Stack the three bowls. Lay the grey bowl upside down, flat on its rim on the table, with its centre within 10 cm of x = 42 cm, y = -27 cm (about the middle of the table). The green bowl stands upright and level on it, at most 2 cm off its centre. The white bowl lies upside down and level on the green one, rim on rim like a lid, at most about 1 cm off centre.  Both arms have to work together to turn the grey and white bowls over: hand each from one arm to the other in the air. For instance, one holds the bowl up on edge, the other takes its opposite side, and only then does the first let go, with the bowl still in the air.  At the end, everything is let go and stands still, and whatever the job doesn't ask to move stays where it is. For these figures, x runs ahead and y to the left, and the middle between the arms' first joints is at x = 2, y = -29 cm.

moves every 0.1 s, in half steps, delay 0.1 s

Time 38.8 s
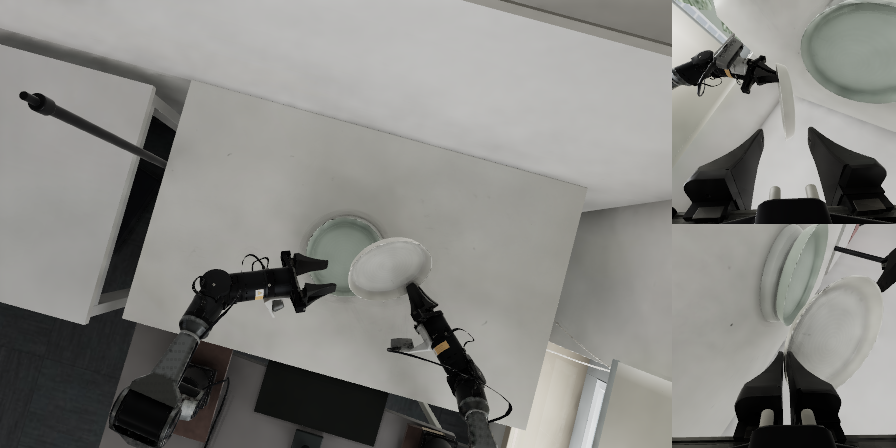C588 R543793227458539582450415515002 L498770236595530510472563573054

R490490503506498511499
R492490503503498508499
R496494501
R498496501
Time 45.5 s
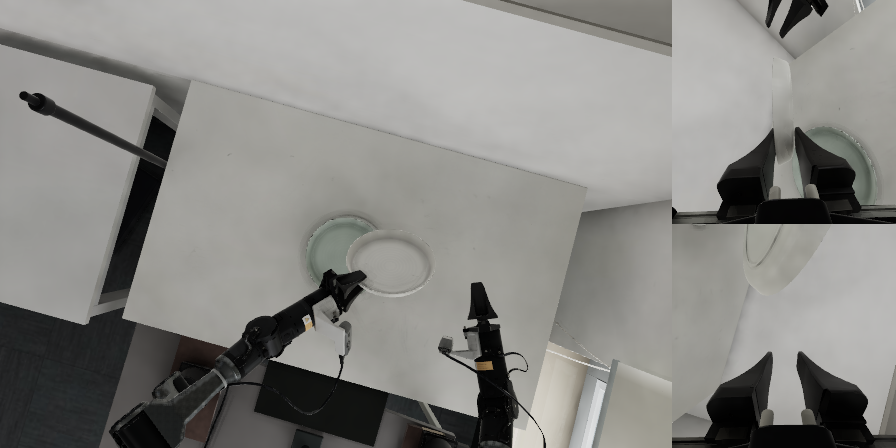C588 R570757231489514598476404511028 L514767234579541546506569428021

R501504502 L494486505469478485490
R498506501 L500482503487490492490
R498504501 L507480500
L509480498506504498490
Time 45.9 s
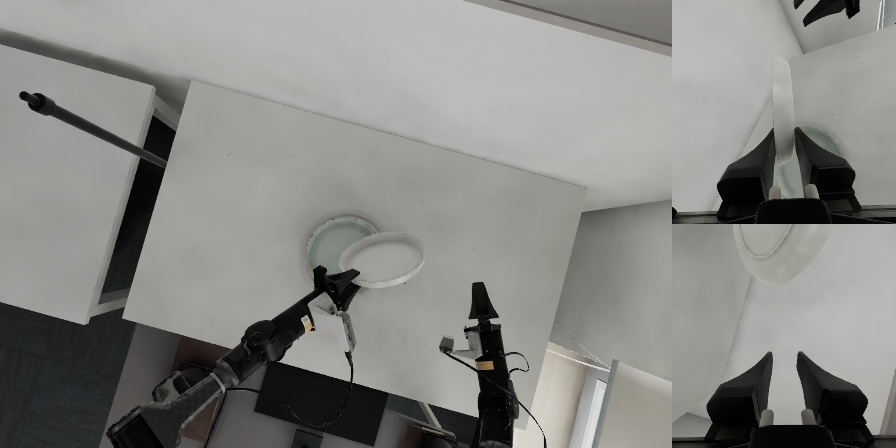C588 R571757231489514598476404511028 L512768234574546549522553418021

L509480498509506498490
L509480498509506498490
L507482500509506498490
L506488498507504500490
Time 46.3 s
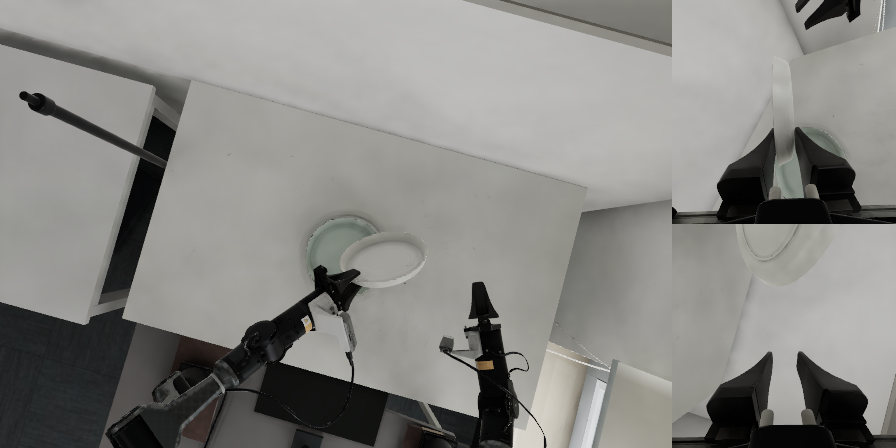C588 R571757231489514598476404511028 L513766234575545549522553418021

L504492499
L504496499
hold
hold
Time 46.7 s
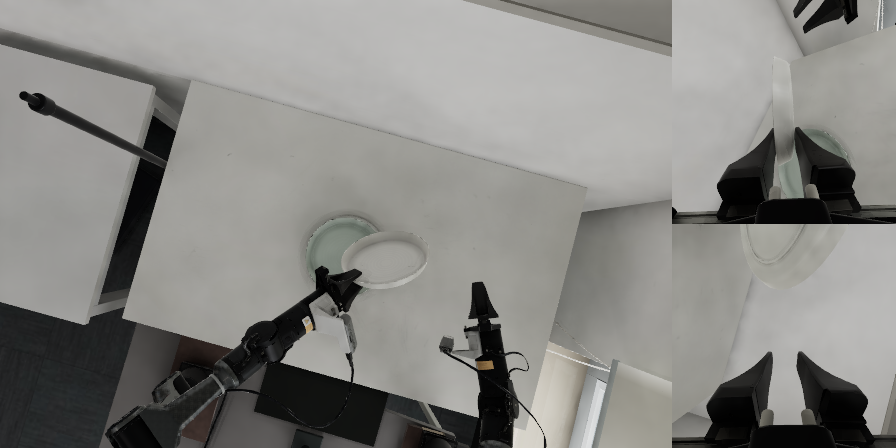C588 R571757231489514598476404511028 L513765234575544549521555419021

hold
hold
L494500502481488492490
R499500498501500502500 L489500506464476485490
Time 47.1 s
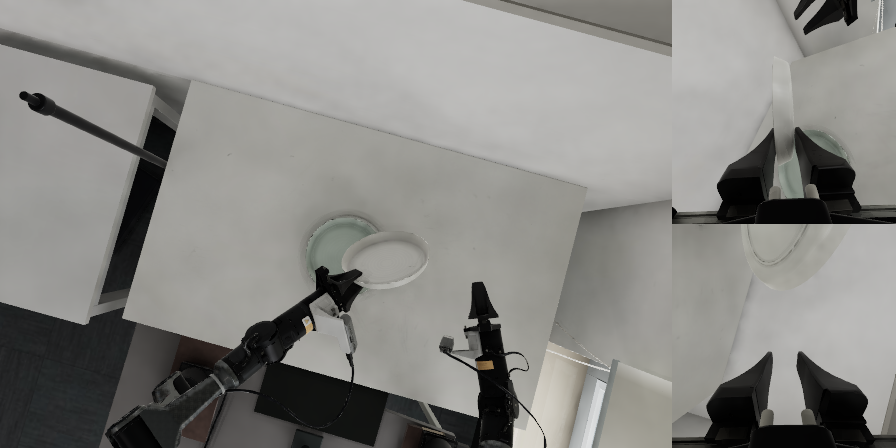C588 R571757231489514598476404511028 L513765234575544549522554419021

L483498510452466479490
L478500514447460479490
L475502513447458479490
L475504513447456479490
